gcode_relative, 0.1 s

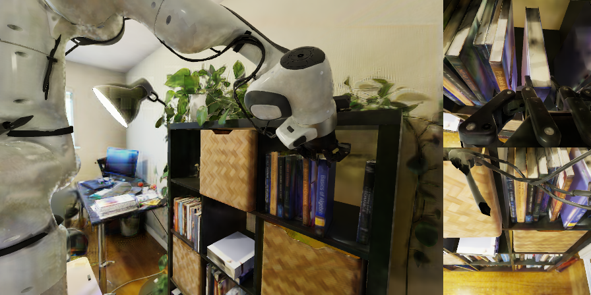R 607 -309 577, 78 6 -62, 7 -100 -1, 26. Camera 16 -450 653, 72 69 -7, 69 -73 2

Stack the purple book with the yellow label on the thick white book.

G91 G1 X-2.9 Y-0.1 Z-0.6 A0.0 B0.0 C0.0 S0.0
